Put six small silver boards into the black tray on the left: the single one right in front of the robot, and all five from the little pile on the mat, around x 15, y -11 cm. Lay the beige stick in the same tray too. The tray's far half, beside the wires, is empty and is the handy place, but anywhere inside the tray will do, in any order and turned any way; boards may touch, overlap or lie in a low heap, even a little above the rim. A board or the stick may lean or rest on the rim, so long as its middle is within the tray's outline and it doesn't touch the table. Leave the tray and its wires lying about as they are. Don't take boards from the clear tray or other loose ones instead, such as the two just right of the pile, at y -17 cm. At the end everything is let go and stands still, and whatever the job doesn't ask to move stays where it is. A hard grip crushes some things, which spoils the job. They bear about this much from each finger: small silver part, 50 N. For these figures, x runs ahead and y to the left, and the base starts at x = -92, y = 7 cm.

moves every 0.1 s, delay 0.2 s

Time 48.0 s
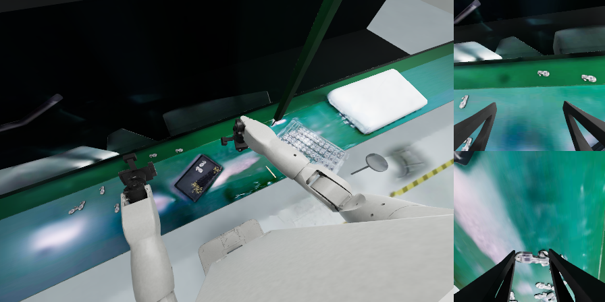C563 R520706360501600499480501598045e588641278 L400679320460561569590513541090e471651185 E475562

R441496471501477501500e481495510
R443498472501477501500
R443499474501478501500
R442502472501478501500
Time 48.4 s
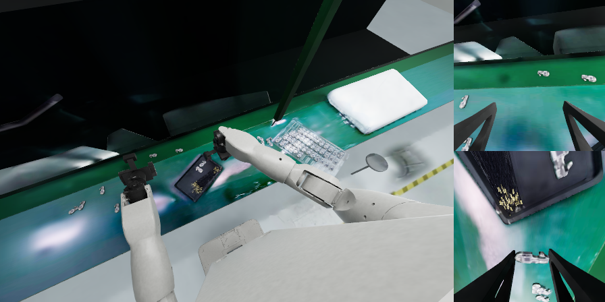C563 R496706346501600499448502586045e581641280 L400679320460561569590513541090e471651185 E475562

R441505470501477501500
R447509472500482501500e465494504
R453511477500487500500e465493503
R465513486501494500500
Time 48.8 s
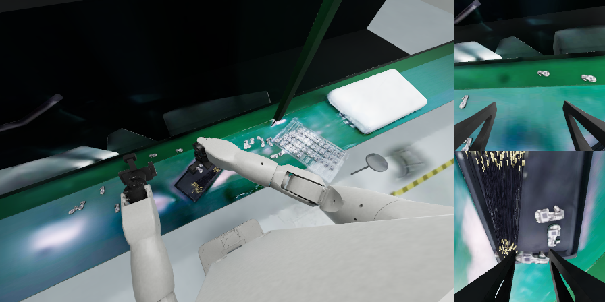C563 R471709331500600499422500563045e567640280 L400679320460561569590513541090e471651185 E475562

R473515491
R486515494
R495514496
R499507500500500500514
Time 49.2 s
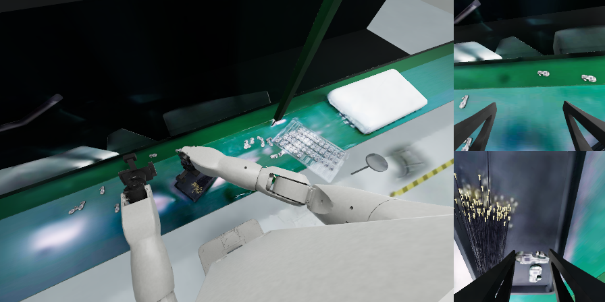C563 R460714326499600500419500558045e557639279 L400679320460561569590513541090e471651185 E475562

R501502501500500500507
hold
hold
hold
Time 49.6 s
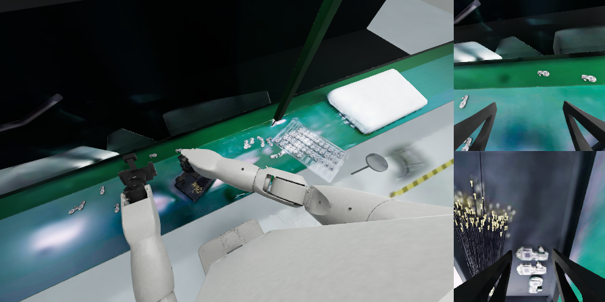C563 R460717325500600499419500559054e555639279 L400679320460561569590513541090e471651185 E475562

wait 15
R502492502
R504485503
R514480510
R524479515500499500500
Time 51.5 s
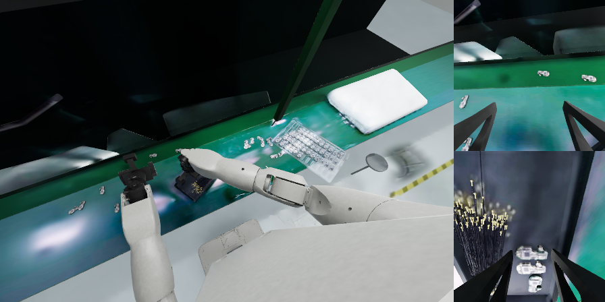C563 R460716326499600500419500558052e556639279 L400679320460561569590513541090e471651185 E475562

R539481524500495500500
R548484530500491499500
R556489534500489499495
R559490536501488499495
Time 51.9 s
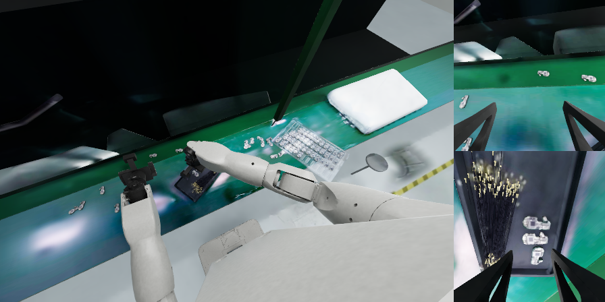C563 R468708332498600500415498553052e565638283 L400679320460561569590513541090e471651185 E475562

R561492537501488499490e550483524
R560494537500489499490e548481523
R561496538500488499491
R561495540501488499500
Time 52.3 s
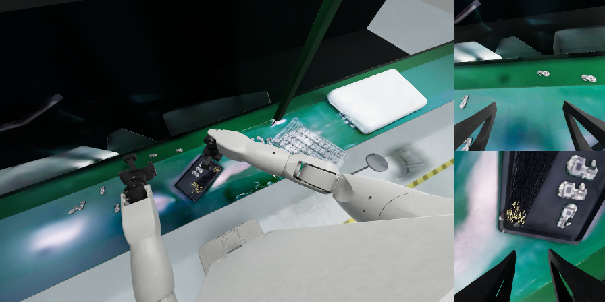C563 R493706346499600499406500535039e585634291 L400679320460561569590513541090e471651185 E475562

R560496539501488499500
R559498537501488499500
R558500536501489500500
R560502537500489499500
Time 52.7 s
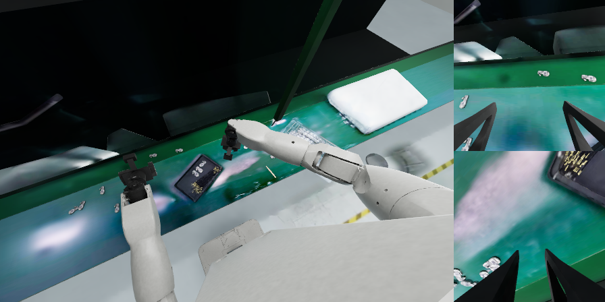C563 R512705359499600500402499518035e599628297 L400679320460561569590513541090e471651185 E475562

R556504533500490498500
R549504531501491498500
R538506523500494499500
R530508518500496500500
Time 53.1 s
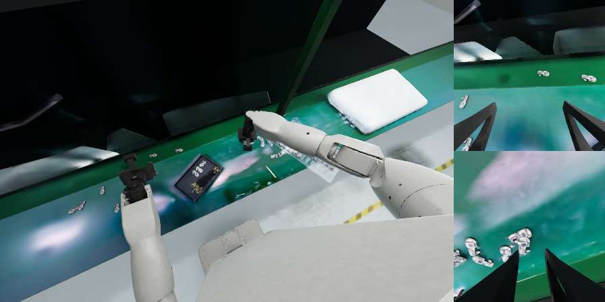C563 R534707372499600500400499503035e609621301 L400679320460561569590513541090e471651185 E475562

R518509511e505487510
R511508506e503488510
R505500506
R501494508
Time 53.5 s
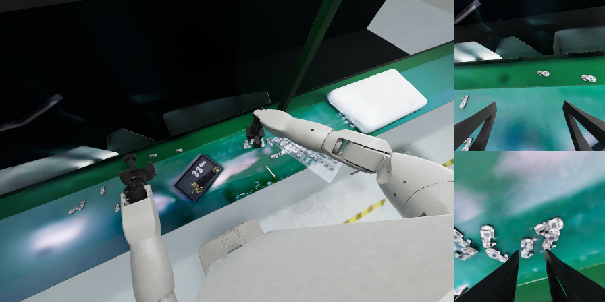C563 R543712377500600499400500496035e613618303 L400679320460561569590513541090e471651185 E475562

R499496503
R500498501
hold
hold
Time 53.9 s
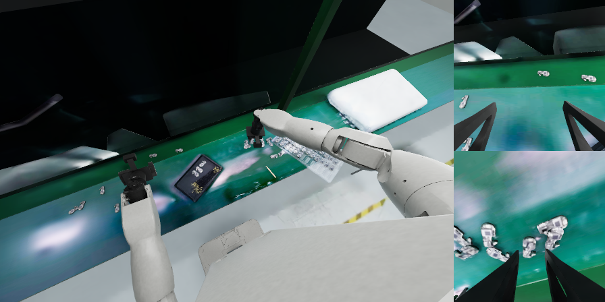C563 R544711378500600500400500496035e612616305 L400679320460561569590513541090e471651185 E475562

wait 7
R502504503500501500500
R504509507500502499500
R505512507
R500512504500501500500
R496509500e494495506
R497507498e496493507
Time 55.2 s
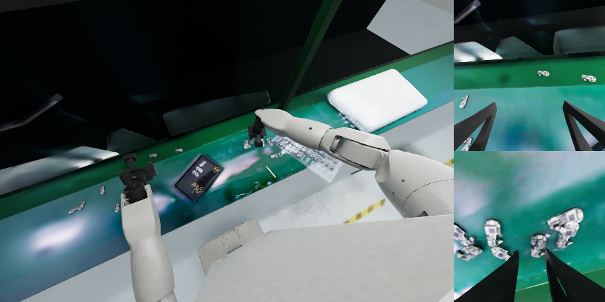C563 R547715382500600500400500500035e611617305 L400679320460561569590513541090e471651185 E475562

R499502502
R500499506
R500501504
R500503500
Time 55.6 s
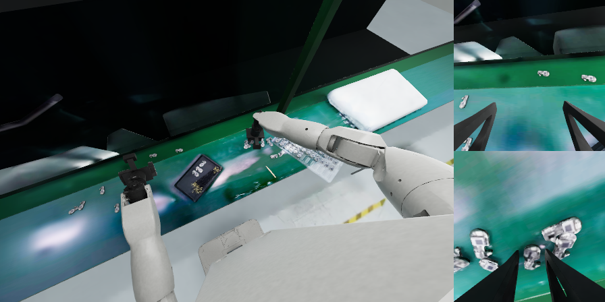C563 R545718380499600499400499499035e609616306 L400679320460561569590513541090e471651185 E475562

R500503499e499494505
R499503499e498493506
R499500501500500500495
R500500500500501500495
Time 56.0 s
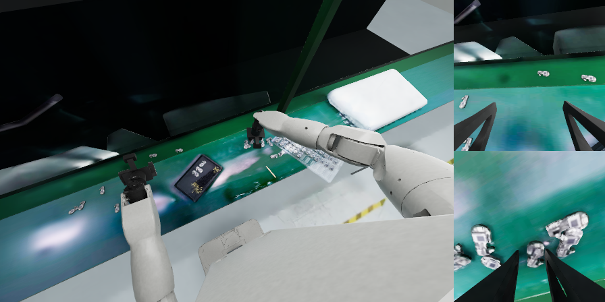C563 R546719382500600500400500499035e609615307 L400679320460561569590513541090e471651185 E475562

R500499499500500500490
R500500499500500499490
R500500499500500499490
R499499499500500500492
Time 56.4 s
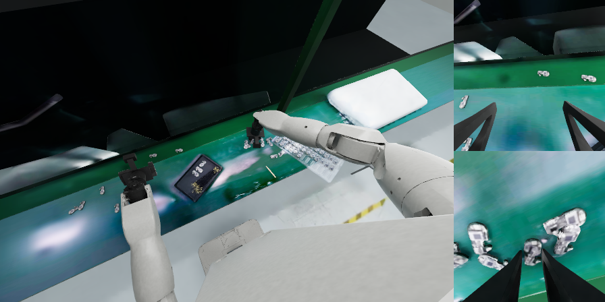C563 R545719382499600501400499500025e608615308 L400679320460561569590513541090e471651185 E475562

R499499499500500500495
R500499499500500500495
R500496500500500500505
R500492500
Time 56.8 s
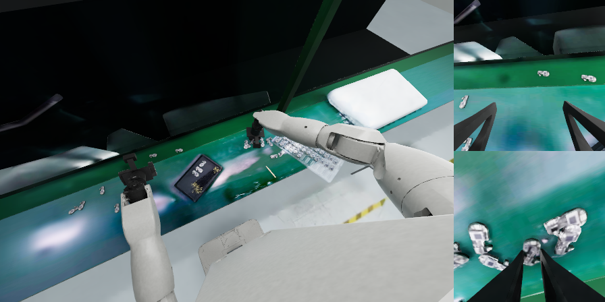C563 R545719382500600501400500500023e608615308 L400679320460561569590513541090e471651185 E475562

R500485500
R500480499
R504478503
R504479503e512484507
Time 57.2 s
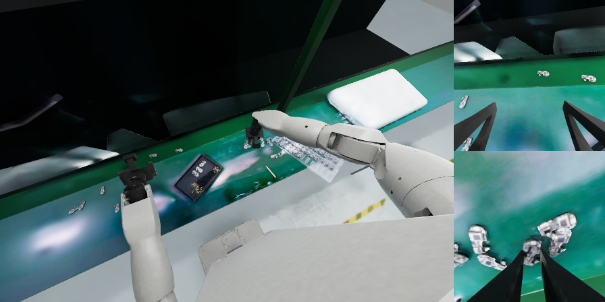C563 R544716381499600500400499499023e609614309 L400679320460561569590513541090e471651185 E475562

R503487502e508487507
R501491504
R500493506
R500496503
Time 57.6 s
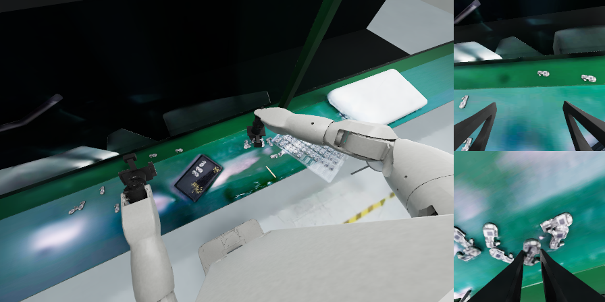C563 R545712380500600499400500500023e613610310 L400679320460561569590513541090e471651185 E475562

R501498501
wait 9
R494493496
R489488493500502500500
R475487485500506501500
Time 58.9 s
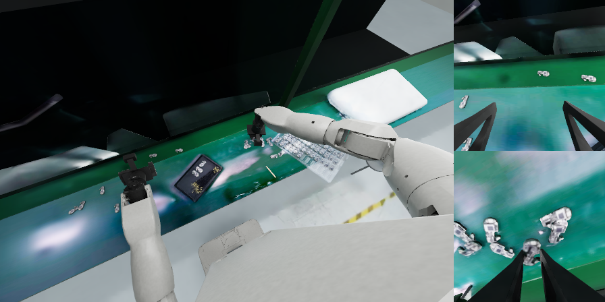C563 R545711381500600500400500500023e614610310 L400679320460561569590513541090e471651185 E475562

R467488479500509501500
R455491470499511501500
R443494461499512501500
R435497456499513501500
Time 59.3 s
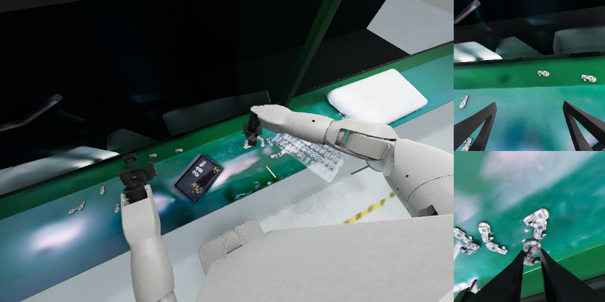C563 R535704376501600502401501514023e611612309 L400679320460561569590513541090e471651185 E475562

R433498455499514502500
R434500456499515502500
R435501457499515501500
R435505457498514501500
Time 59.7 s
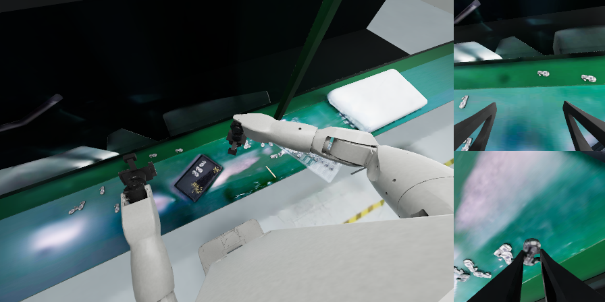C563 R514704362501600502405500532023e602618307 L400679320460561569590513541090e471651185 E475562

R433507456499514502500
R439512460499513501500
R446516463499512500500
R460520471499507500500
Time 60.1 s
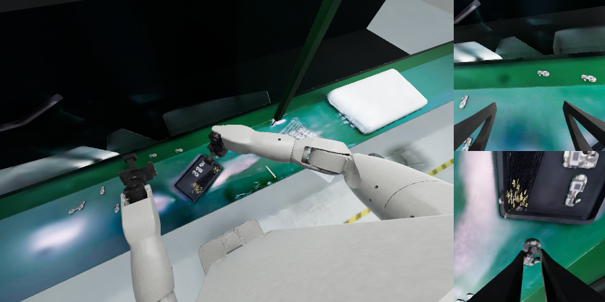C563 R490706347500600501414499552023e586626302 L400679320460561569590513541090e471651185 E475562

R469522477
R484520486
R495517495
R499509498500500500514
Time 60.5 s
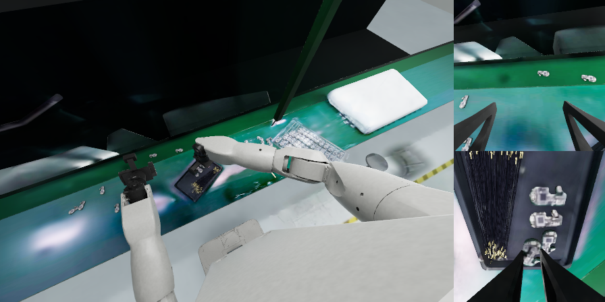C563 R474715336499600500419499559023e572631297 L400679320460561569590513541090e471651185 E475562

R500503499500500500507
hold
hold
hold
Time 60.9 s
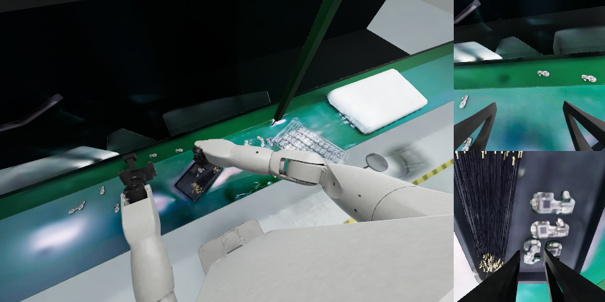C563 R474717336500600500419500559031e570632295 L400679320460561569590513541090e471651185 E475562

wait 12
R500498501
hold
hold
R502491501
R504484503
R513477510500498500500
R522476518500496500500
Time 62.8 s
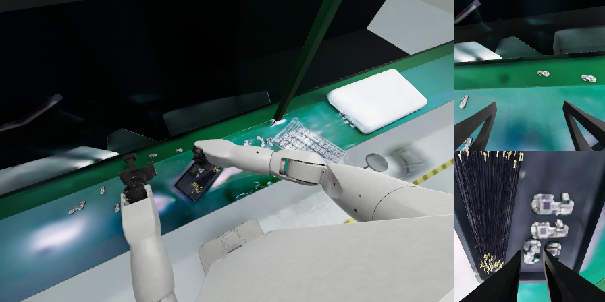C563 R474716335500600500419500558030e571632296 L400679320460561569590513541090e471651185 E475562

R537477530501492500500
R545478538501489500500
R555484543501488499511
R557487545501487499511
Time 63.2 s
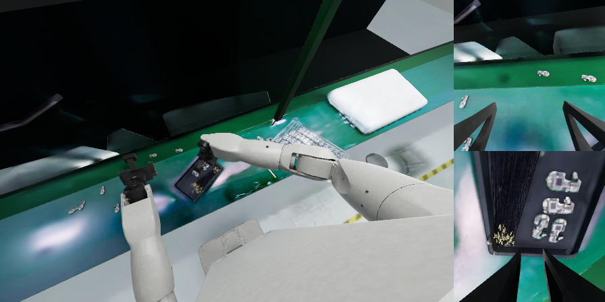C563 R483709341499600499413499550030e580629300 L400679320460561569590513541090e471651185 E475562

R558491545501487499507
R557493544501487499500
R557497544501487499500
R557500544501487499500
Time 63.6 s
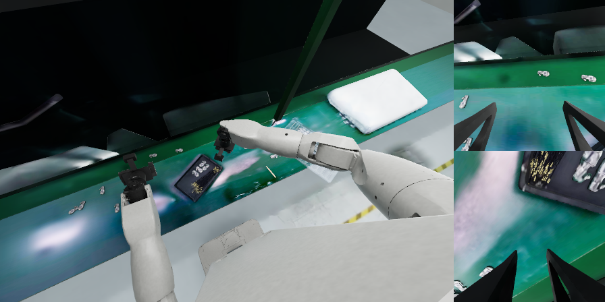C563 R506705359499600500404499529040e596620307 L400679320460561569590513541090e471651185 E475562

R554504539500488499500
R549505536500490499500
R538506529501493499500
R531507523501495499500
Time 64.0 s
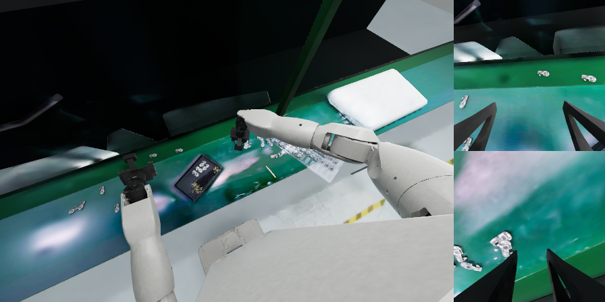C563 R524706373499600499401499513040e604615310 L400679320460561569590513541090e471651185 E475562

R517508513500497500500
R509509507
R503504503
hold
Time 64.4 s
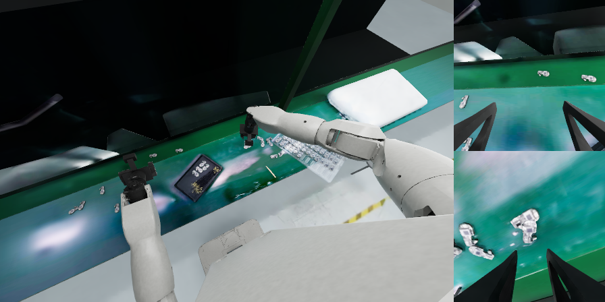C563 R535710381499600500400499507040e607612311 L400679320460561569590513541090e471651185 E475562

R498498500
R499498500
R499498501
R499498501
R499498500
R499498500
hold
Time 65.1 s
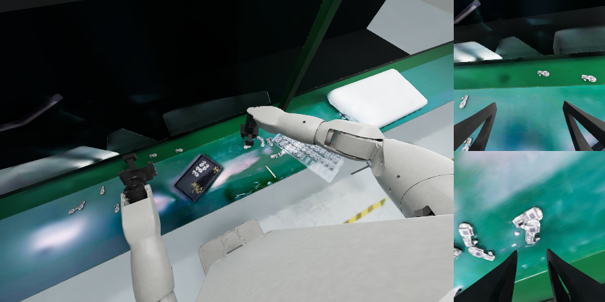C563 R535711381500600500400500507040e606613311 L400679320460561569590513541090e471651185 E475562

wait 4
R500504499500499499500
R499510497500498499500
R498513496
R498513496500498500500
R500509498
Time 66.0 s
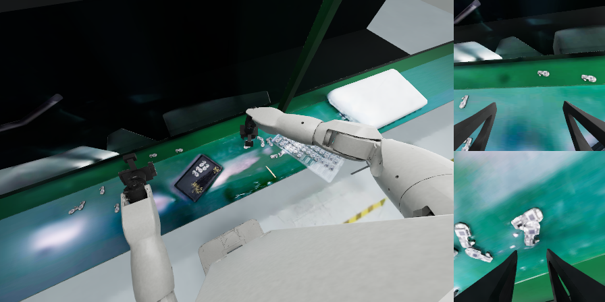C563 R535713381500600501400500505040e605613311 L400679320460561569590513541090e471651185 E475562

R501507498
R501504500
R501505499
R501505498
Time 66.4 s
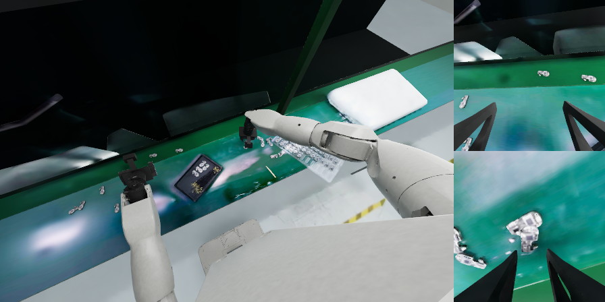C563 R534716381500600501400500504040e603614311 L400679320460561569590513541090e471651185 E475562

R501504498
R500504498e499496503
R501504499e499495503
R501501500500501500495
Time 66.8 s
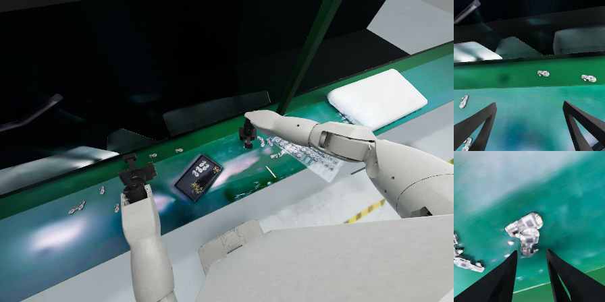C563 R534718381500600501400500503040e602615311 L400679320460561569590513541090e471651185 E475562

R500500500500500500495 B500500500
R500500500500500500490
R498498501500500501490
R498499500500500501490
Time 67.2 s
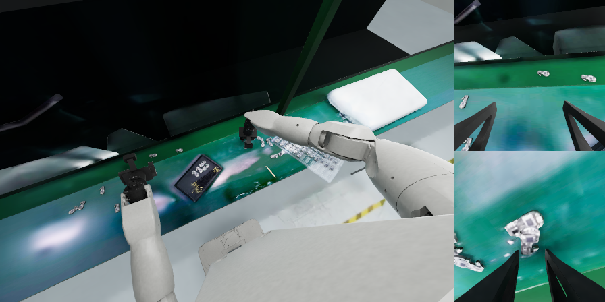C563 R534718381500600501400500503034e602614311 L400679320460561569590513541090e471651185 E475562

R500499499500500500490
R500499499500500500491
R500499500500500500495
hold
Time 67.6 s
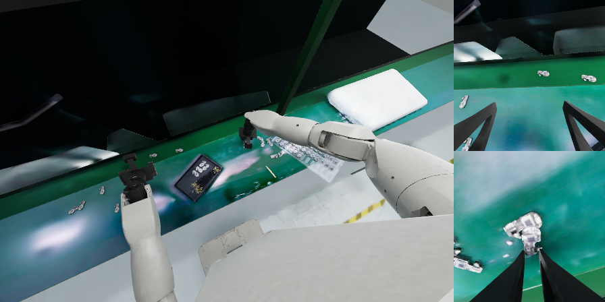C563 R534718381500600502400499503018e602614311 L400679320460561569590513541090e471651185 E475562

hold
R501501497499501500500
R502502495
R502503496
R503505496
R502503497
R501502497
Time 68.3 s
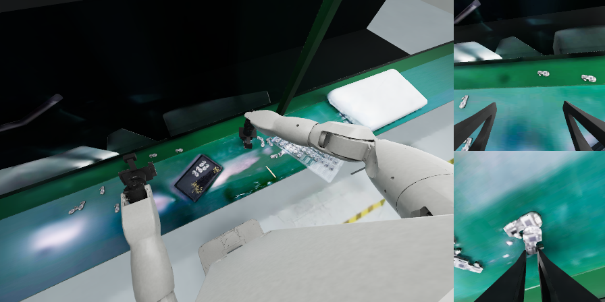C563 R534718381499600501400499504016e602614311 L400679320460561569590513541090e471651185 E475562

R501499497
R501496497
R502489497
R501482497
R503479500
R505479503
R505488502
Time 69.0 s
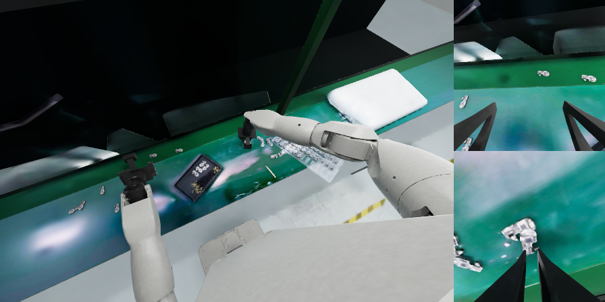C563 R532715379499600500400499503016e604614311 L400679320460561569590513541090e471651185 E475562

R502494502e503493504
R502498501e501494503
R501497502
R501497502
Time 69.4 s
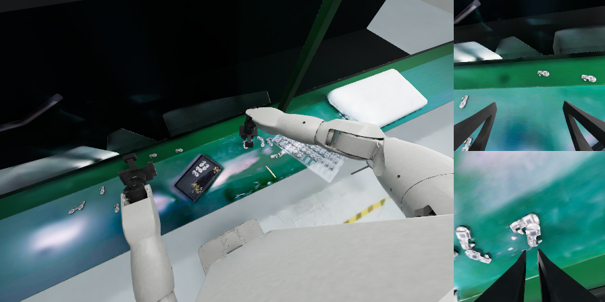C563 R534711379500600500400500503016e607612311 L400679320460561569590513541090e471651185 E475562

R501497501
R501498501
R501498501
R501498501
R500498501
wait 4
R500499499500501500525
R500499499500501500525
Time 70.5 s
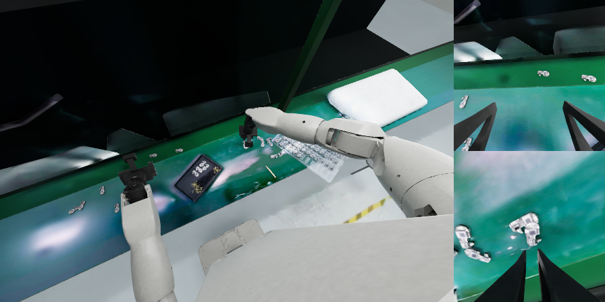C563 R534711379499600500400499503016e607611312 L400679320460561569590513541090e471651185 E475562

R500499499500500500515
hold
hold
hold
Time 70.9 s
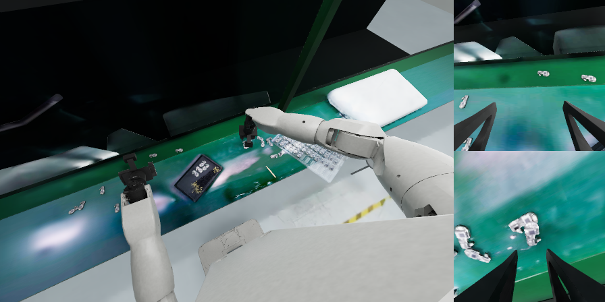C563 R534711379499600500400499504039e607611312 L400679320460561569590513541090e471651185 E475562

R501498501
R499504501500493500500
R497509500500487500500
R497512500500487499500
R495512499499490500500
R493508499499495501500
